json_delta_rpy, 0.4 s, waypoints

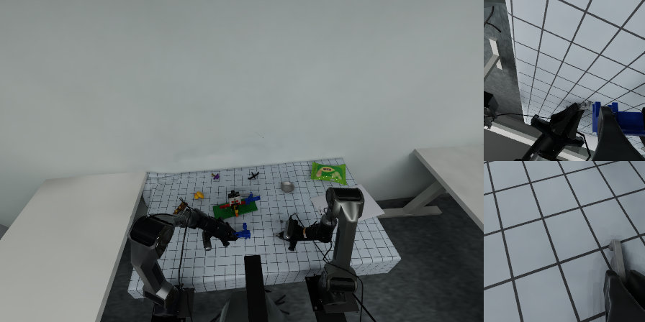R 233 -177 21, 25 66 -71, 93 -36 -1, 10. L 216 55 98, -5 -64 -76, 93 24 -27, 24. Camera -113 7 984, 66 -1 -75, -5 -100 -3

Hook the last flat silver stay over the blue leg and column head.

{"right": {"position": {"x": -0.6, "y": 2.3, "z": 0.7}, "rotation": {"roll": 0.2, "pitch": -0.4, "yaw": 0.7}}, "left": {"position": {"x": 0.6, "y": 0.3, "z": -0.3}, "rotation": {"roll": -0.3, "pitch": 0.2, "yaw": 0.0}, "grip": 0.00}}
